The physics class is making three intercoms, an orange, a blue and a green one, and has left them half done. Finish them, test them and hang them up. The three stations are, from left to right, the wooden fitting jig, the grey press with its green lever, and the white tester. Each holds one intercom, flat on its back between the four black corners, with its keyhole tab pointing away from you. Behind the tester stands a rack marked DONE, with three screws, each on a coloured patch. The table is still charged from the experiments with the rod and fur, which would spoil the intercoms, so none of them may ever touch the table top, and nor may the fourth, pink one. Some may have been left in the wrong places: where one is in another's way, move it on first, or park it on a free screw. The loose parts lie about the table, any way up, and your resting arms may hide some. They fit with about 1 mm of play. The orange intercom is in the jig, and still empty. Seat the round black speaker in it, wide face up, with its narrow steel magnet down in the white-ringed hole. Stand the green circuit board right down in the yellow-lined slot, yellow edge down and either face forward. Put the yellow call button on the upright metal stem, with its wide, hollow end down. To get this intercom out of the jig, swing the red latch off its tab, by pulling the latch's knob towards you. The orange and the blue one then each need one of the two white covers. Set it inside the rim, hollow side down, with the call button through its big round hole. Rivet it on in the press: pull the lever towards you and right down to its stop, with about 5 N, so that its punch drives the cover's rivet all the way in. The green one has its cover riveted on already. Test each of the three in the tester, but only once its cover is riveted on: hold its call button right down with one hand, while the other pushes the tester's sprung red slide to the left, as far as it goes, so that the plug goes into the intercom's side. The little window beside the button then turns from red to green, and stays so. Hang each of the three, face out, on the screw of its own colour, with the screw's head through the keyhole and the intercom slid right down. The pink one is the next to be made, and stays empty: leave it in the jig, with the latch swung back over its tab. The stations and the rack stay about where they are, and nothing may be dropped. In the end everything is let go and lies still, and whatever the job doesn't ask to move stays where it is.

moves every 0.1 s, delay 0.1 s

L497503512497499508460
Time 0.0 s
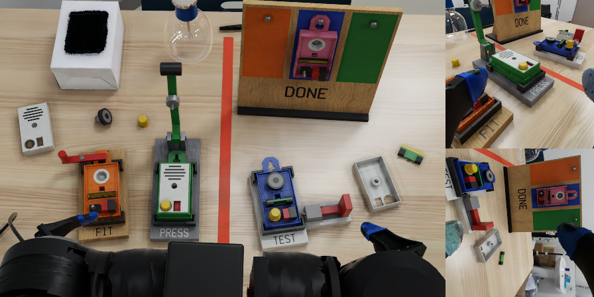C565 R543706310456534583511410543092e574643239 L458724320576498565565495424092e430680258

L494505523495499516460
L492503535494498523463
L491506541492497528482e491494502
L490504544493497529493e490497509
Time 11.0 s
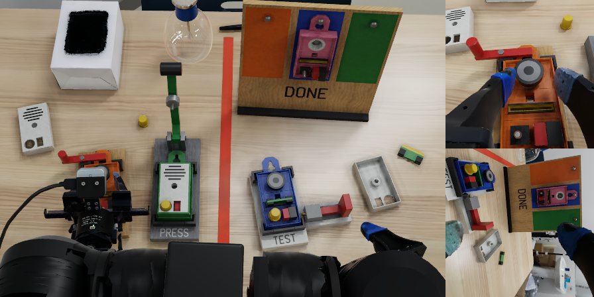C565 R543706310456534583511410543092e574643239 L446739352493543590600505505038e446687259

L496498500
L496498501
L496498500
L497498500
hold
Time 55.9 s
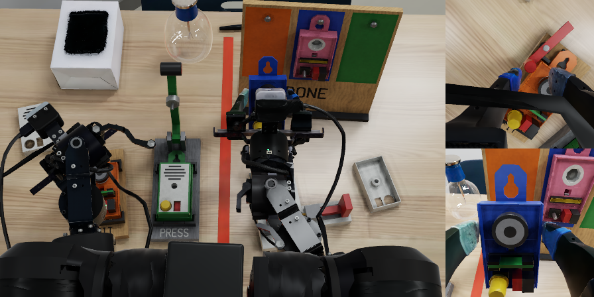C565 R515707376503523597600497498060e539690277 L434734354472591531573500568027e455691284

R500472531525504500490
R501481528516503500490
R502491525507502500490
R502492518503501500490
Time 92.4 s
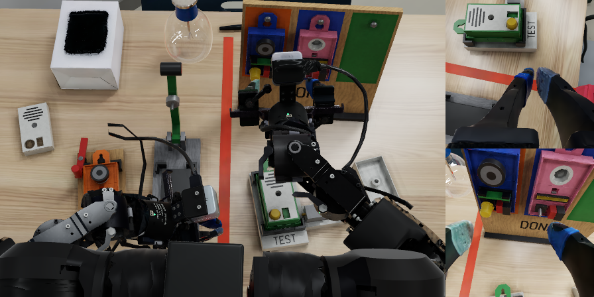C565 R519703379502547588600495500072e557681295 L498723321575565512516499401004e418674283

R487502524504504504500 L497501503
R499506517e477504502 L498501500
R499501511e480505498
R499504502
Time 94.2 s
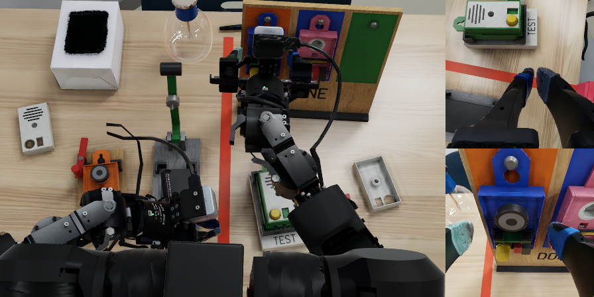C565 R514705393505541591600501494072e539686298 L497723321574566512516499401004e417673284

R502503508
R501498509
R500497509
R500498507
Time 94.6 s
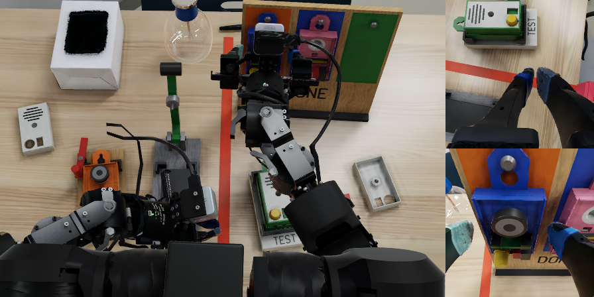C565 R515706394506542591600500494072e537685299 L497723321574566512516499401004e417673284

R500497505501501500460
R500497503501501500460
R500496503501500500460
R500496502501500500460
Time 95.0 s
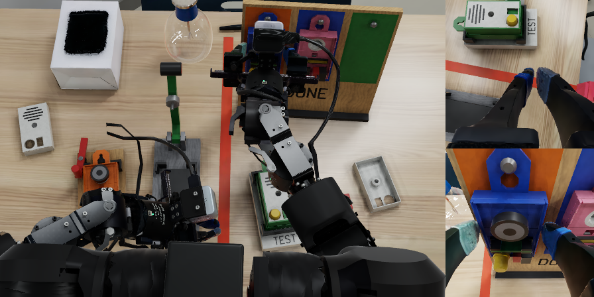C565 R514707396506542591600500493060e536685300 L497723321574566512516499401004e417673284

R500496502501500500460
R500496502
R500496502
R500497502
R500497502
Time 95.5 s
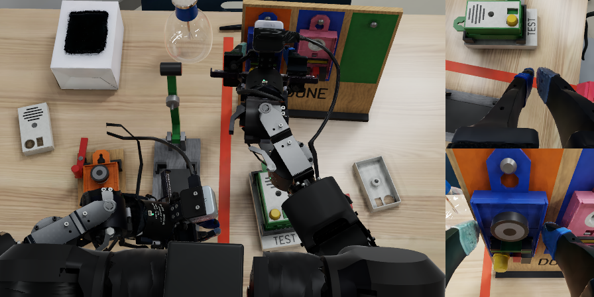C565 R514707396506542590600500493060e536685301 L497723321574566512516499401004e417673284

R500497501
R500498501
hold
R502494502
R503490503
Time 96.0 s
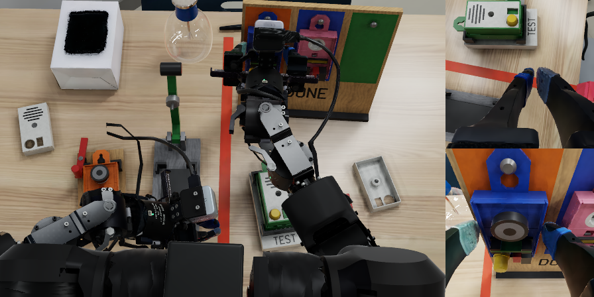C565 R514707396506542590600501493060e536685301 L497723321574566512516499401004e417673284

R501486503
R501486502
R501491501
R501496501
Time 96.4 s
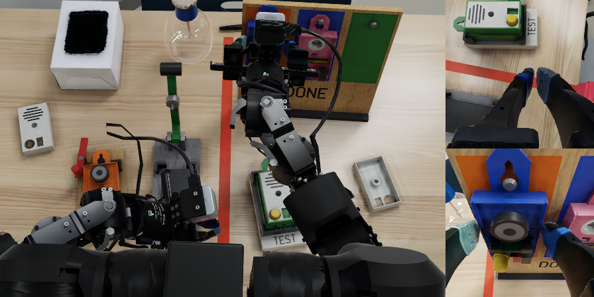C565 R514703397505543590600502493060e537684302 L497723321574566512516499401004e417673284

R501499500
R502499500
R502499500
R502498500
R501498500
hold
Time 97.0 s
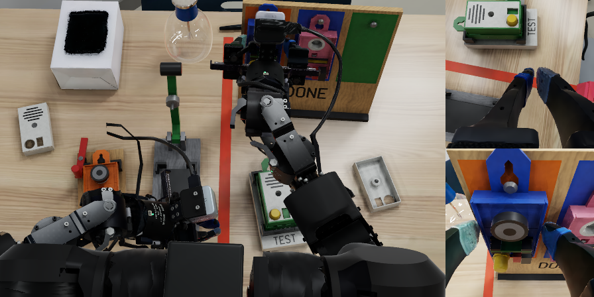C565 R514703397505542590600501494060e537684302 L497723321574566512516499401004e417673284

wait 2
R499501499
R498502497
R498502495
R498502494
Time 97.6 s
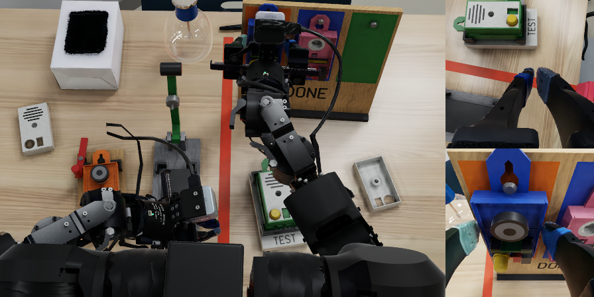C565 R514702397506542591600501493060e537684302 L497723321574566512516499401004e417673284

R498502496
R498503497
R498503498
R498504498
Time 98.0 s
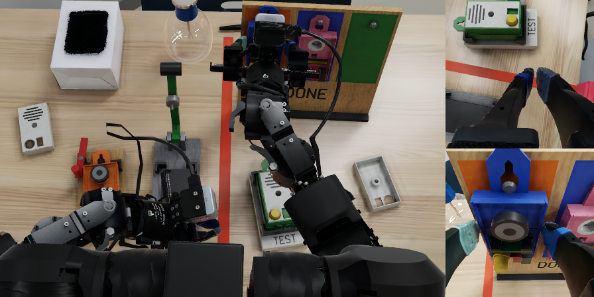C565 R514702396506542591600501493060e537684301 L497723321574566512516499401004e417673284

R498504498
R498505498
R498505498
R499506497
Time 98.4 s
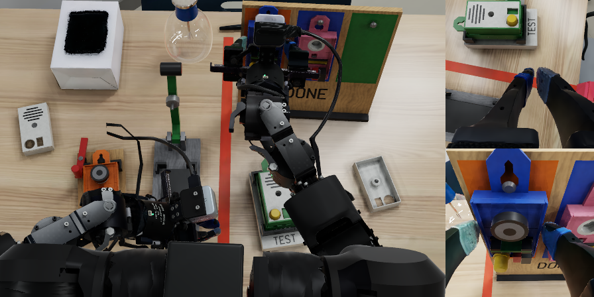C565 R514702396506541591600501493060e537684301 L497723321574566512516499401004e417673284

R499506495
R498506494
R497505495
R498505496
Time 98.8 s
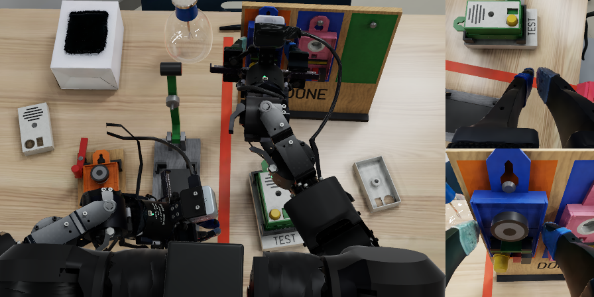C565 R514702395506541591600501493060e537685300 L497723321574566512516499401004e417673284

R498505497
R497505497
R498505497
R498505498
R499505499
R499505499
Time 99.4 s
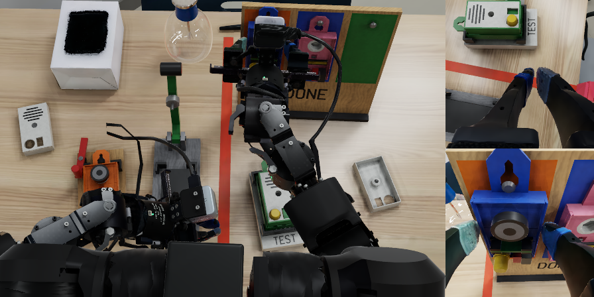C565 R514702395506540591600501493060e537685300 L497723321574566512516499401004e417673284

R500500500500500500490
R500500500
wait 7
R499502499
R499502499
R498502499
R498502498
R498502498
R498503498
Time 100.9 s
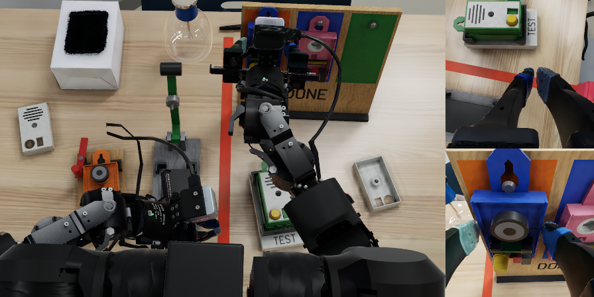C565 R514702395506540592600501493060e537685300 L497723321574566512516499401004e417673284

R498505499
R498505499
R498502499
R499498499
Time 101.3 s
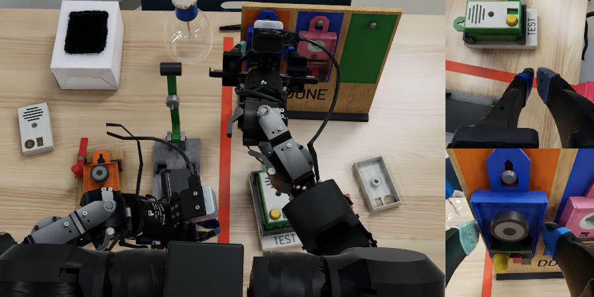C565 R514704395507541591600500492060e537685300 L497723321574566512516499401004e417673284

R498499498
R498500499
hold
R498500498
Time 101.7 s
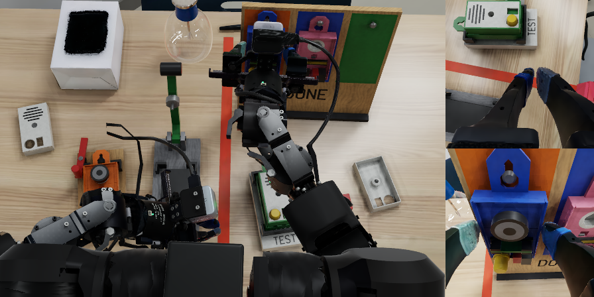C565 R514704394507540591600501492060e537685299 L497723321574566512516499401004e417673284

R498499497
R498500497
R498499497
R499499499
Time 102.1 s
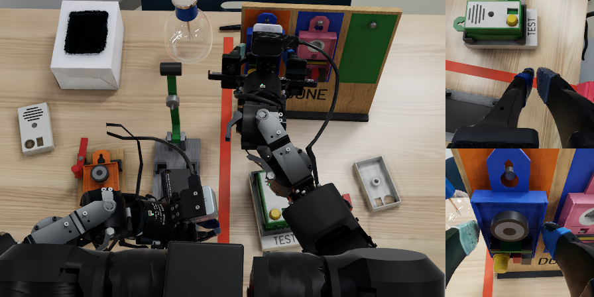C565 R514704393507540591600501492060e537686299 L497723321574566512516499401004e417673284

R499498498
R501495499
R500494499
R500500500500500500490
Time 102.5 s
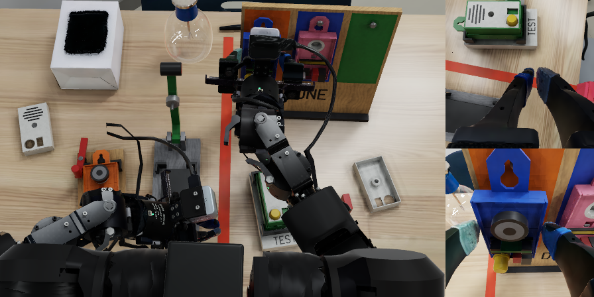C565 R512705392506542591600501493060e537686298 L497723321574566512516499401004e417673284

R500500500
R501498501
R501496502
R501495502
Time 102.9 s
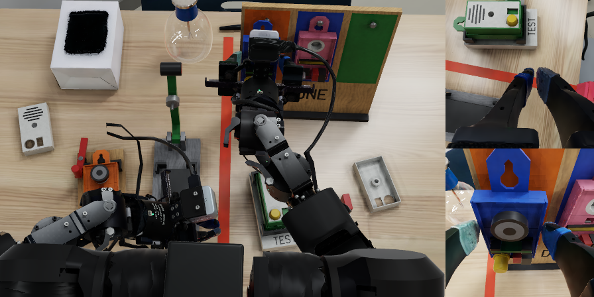C565 R512706391506543590600501493060e537686297 L497723321574566512516499401004e417673284

R501496502
R501497501
R501497501
R501498501
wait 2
R499499487499500503490 L497499504509496500540
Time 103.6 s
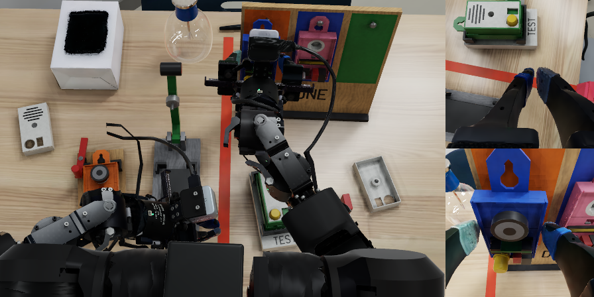C565 R512705391505542591600501493060e537686297 L497723321574566512516499401004e416673284

R498499473498500506490 L494498507517493501540
R492508463494502516490 L491500502522491502540
R486515460491503526490e489510462 L489501502526488502540
R484517460489503531490e485508459 L490503499527489503532
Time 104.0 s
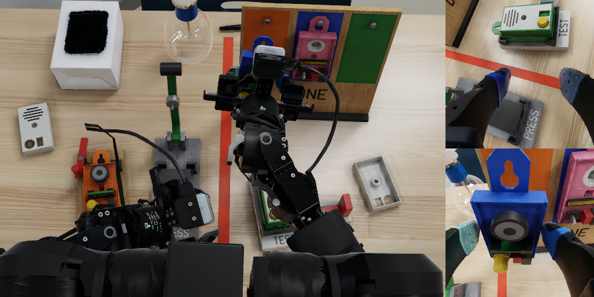C565 R510707381500547588598516491060e538689289 L494722328570559541529529409055e415672279

R484516461489503532490 L491504499526489503516
R486515462489503531490 L491503501526488502500
R485515461489503530490 L492503501527488502500
R485515461489504530490 L493504502525489502500
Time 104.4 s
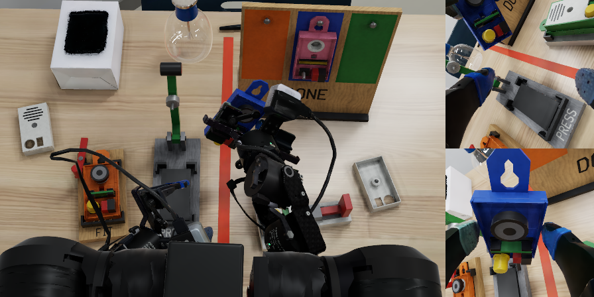C565 R504713365480556580582555482060e533690273 L489720332557535574542565437079e418674271

R485515461489504530490 L495504503523490502500e529520476
R488513466491503526490e507494472 L501504511516493501500e530520481
R490511471492502522490e513495479 L505505517508494499500
R496507484497500510490 L507502514503497499500
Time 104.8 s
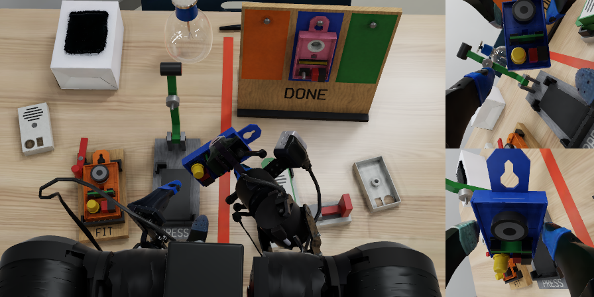C565 R498718352463556574554578469060e531689261 L486720335547514587546581462079e426680265

R498502494499499503490 L506499511
R498499499e509501502 L503499506e511505493
R498498500e508501502 L501501503e509503491
R498498500
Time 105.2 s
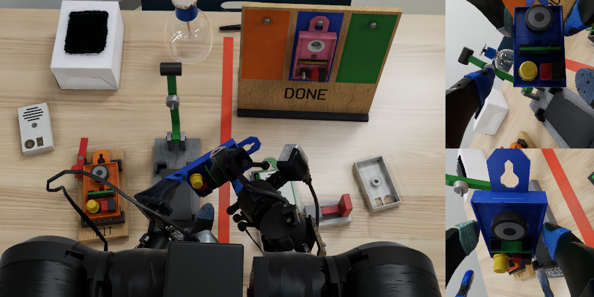C565 R498720348459556573548581465060e534688259 L488720340545510589547582467079e430683265

R497498500 L502503497
R498498500 L502502498
L502502498
L501501499
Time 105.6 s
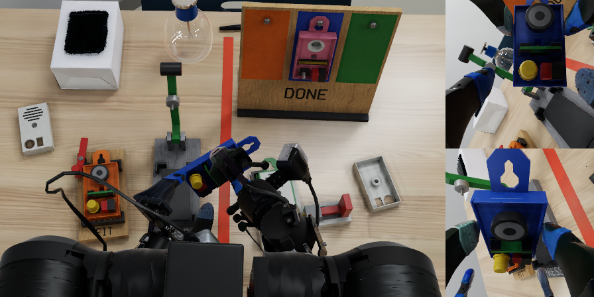C565 R498720348459555573548581466060e535688259 L488721339545510589547582467079e431683264

hold
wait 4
L505502506500499499500
L509504511
L508502511
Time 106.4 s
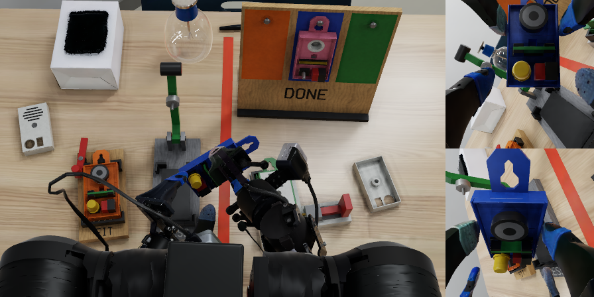C565 R497720348458555572548581466060e535688259 L489722340544511589548581466079e433684264

L506499511e514506498
L505500510e515505496
L503500510
L503501504
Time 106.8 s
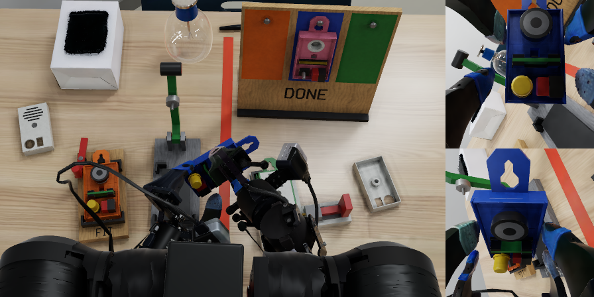C565 R497720348458555572548581466060e535688259 L492722344544511589548581466079e437686264

L503500505
L503499507
L503499509e511504500
L503500509e512504499
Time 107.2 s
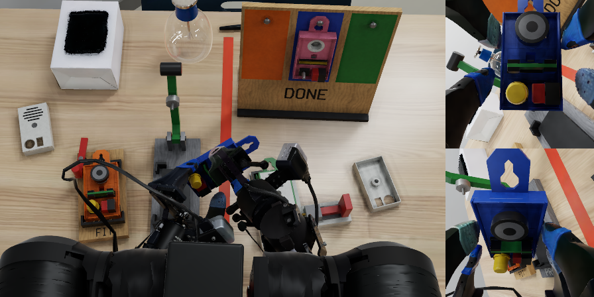C565 R497720348458555572548581466060e535688259 L493723346545511589548581466079e439687265

L501499506500498499460
L502500501499500499460
L501500501500500500460
L500501500500500500460
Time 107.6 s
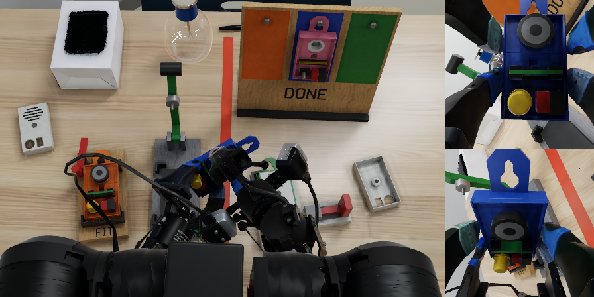C565 R497720348458555572548581466060e535688259 L494723347544510589548581466060e442688265

L500500500500500500460
L500500501500500500460
hold
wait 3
R500500500500500500514
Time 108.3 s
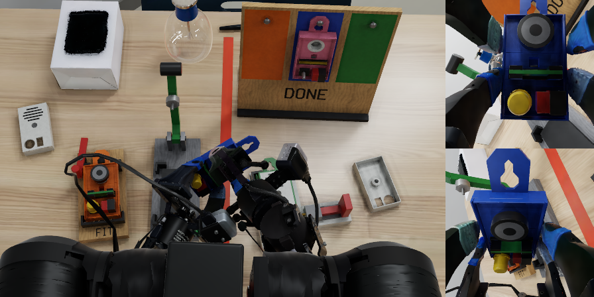C565 R497720348458555572548581466060e535688259 L494723347544510589548581466060e442688265

R500500500500500500512
R500500500500500500510
L500498500
L500498501
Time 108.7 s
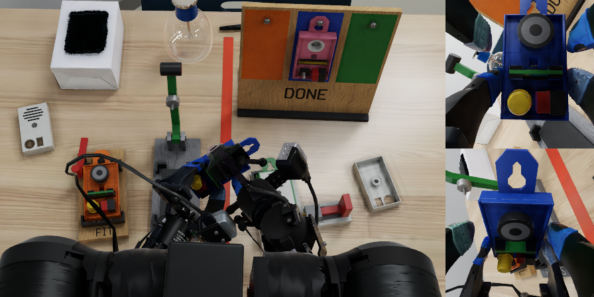C565 R497720348458554573548581467071e535688258 L494723347545512589548581465060e442688265

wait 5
R506495490
R512488480
R522487473497499500500
R529490472494498500500e528487479
R536497479492498498500e528489487
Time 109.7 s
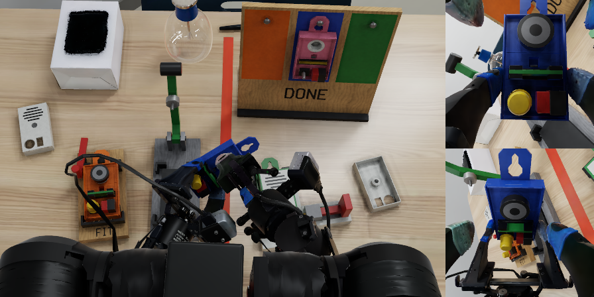C565 R502715341456555571547581466071e539685253 L494723347544511589548581466060e442688265

R535502484490497498500
R523502493494499498500 L486489503503503495490e495497496
R511502498 L473478507507506490490e486495498
R501502497e490500496 L455468511510507486490
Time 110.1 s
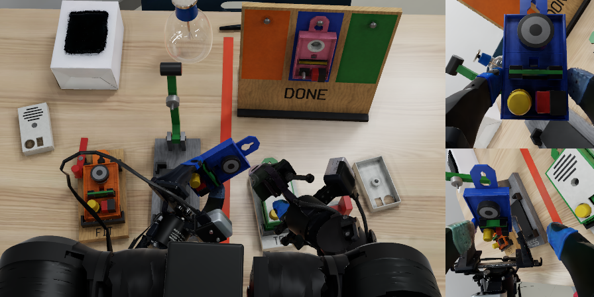C565 R513714337456562564549577460071e547682250 L492720348548506587552579466060e440687265

R500502497e488501496 L450466510510510485490
L450471508497507493490
L456477504484506501490
L474483495477504507490
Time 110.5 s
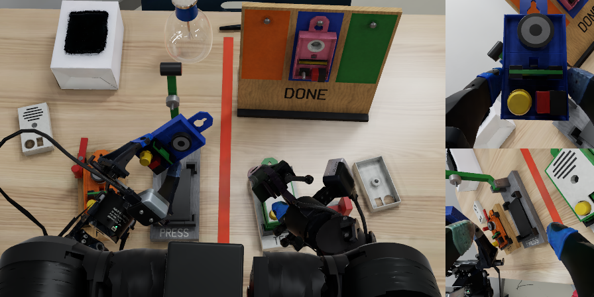C565 R512715336455563564550577459071e545683250 L476710352556494583562569463060e431683266

L486495491473502513490
L495499487472500512490
L494499488472497510490
L492501489473491504490
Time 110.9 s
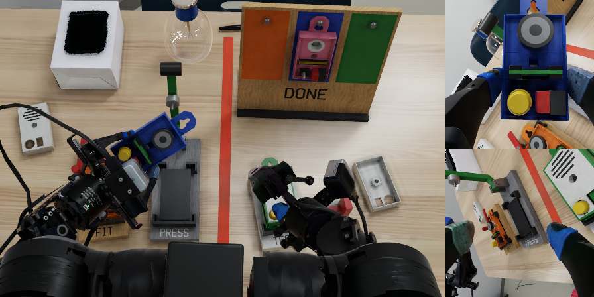C565 R513715336455563564550577459071e545683249 L468708349554537576553554435060e417671264

L492503490476486500490
L492506490479480495490e512510490
L493507491483476491490e518515487
L493508492486473488490
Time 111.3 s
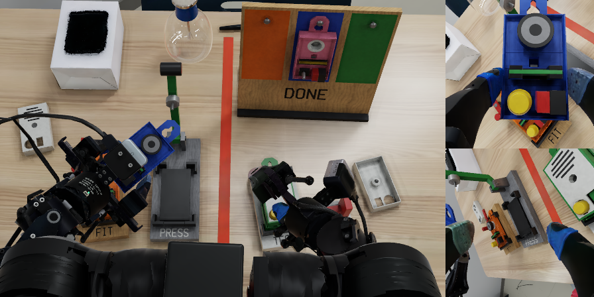C565 R513715336455563564549577459071e545683249 L464711345537562569569531435060e418671262

Re495501499 L493510492486474489490
Re495501499 L493510492486473489490
L494510492487473489490
L502515495490473489490
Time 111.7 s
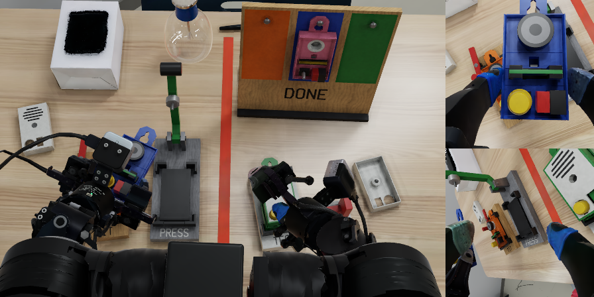C565 R513715336455563564549577459071e544683249 L459716341519573566593509464060e426677258

L510521498491472489490
L531532503498481493490
L546537509505489498490
L548535508506495499490
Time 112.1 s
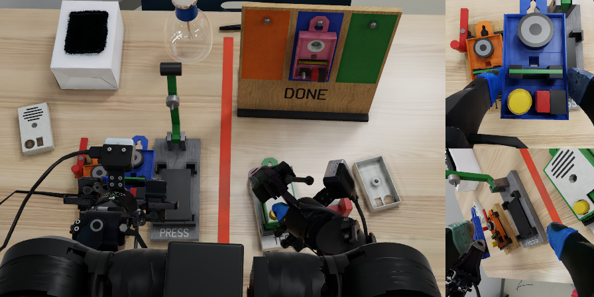C565 R513715336455563564549577459071e544683249 L462723341504576564600498495060e438684258

L540530508506497500490
L522523507504498500490
L510519503
L503512502
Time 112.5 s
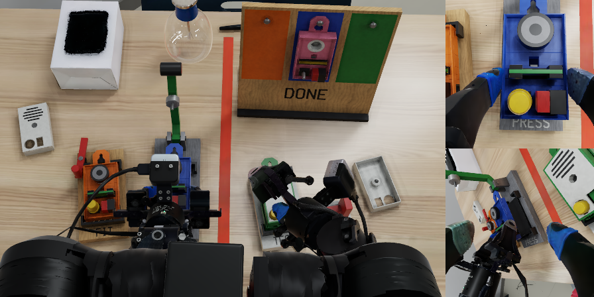C565 R513715336455563564549577459071e543683249 L477738344501572569600499501060e451688260

L501507502
L500502502
hold
hold
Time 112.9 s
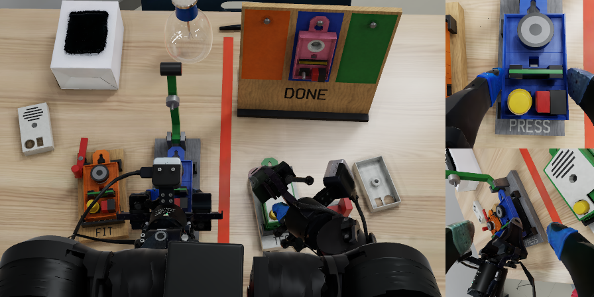C565 R513715336455563564549577459071e543683249 L477740344500572569600499501060e452689261

hold
hold
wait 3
L500503499500500501490
L499505497
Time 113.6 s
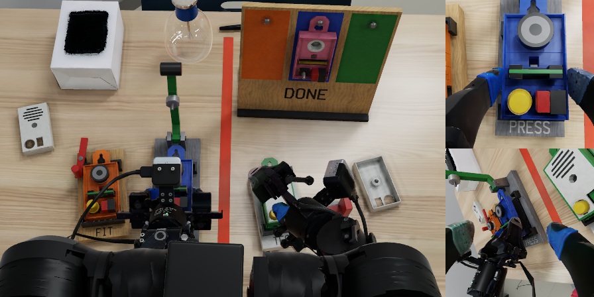C565 R513715336455563564549577459071e543683249 L477740344501572570600499501060e452689261

L500504497
L500504498
L501505499
L501506499
